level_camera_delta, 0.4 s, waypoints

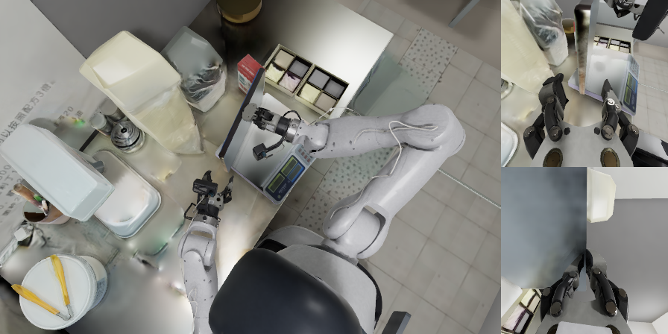R -19 881 374, -92 4 39, -4 -100 2, 3. L -99 968 186, 23 26 94, 97 -4 -23, 65. Camera 1214, 0 98 22, 100 0 0

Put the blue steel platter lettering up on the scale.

R499498499500500500497 L501498501500500500499
